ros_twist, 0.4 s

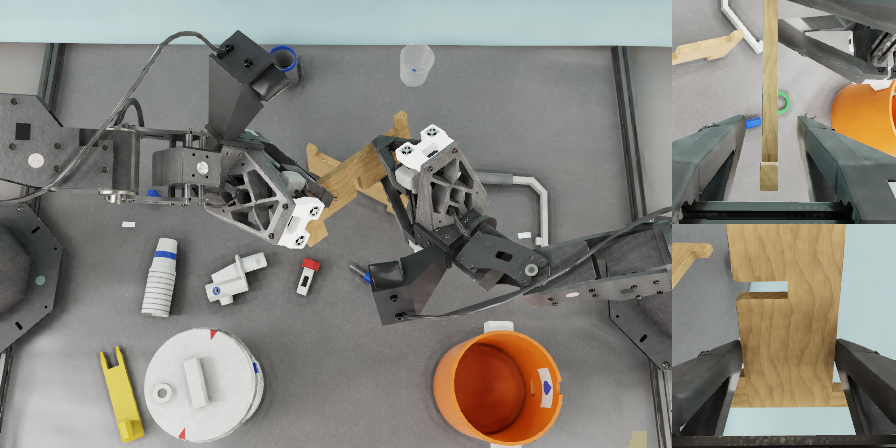R 93 -56 225, 67 61 -44, 39 22 90, 47. L 56 14 245, 17 -69 -70, -69 -60 42, 27. Camera -145 -12 810, 28 1 -96, 2 -100 0

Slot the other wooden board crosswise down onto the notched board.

right_twist: {linear: {x: 0.000, y: 0.000, z: 0.000}, angular: {x: 0.00, y: 0.00, z: 0.00}}
right_gripper: {position: 0.002}
left_twist: {linear: {x: -0.001, y: -0.001, z: -0.002}, angular: {x: 0.00, y: 0.00, z: 0.00}}
left_gripper: {position: 0.000}
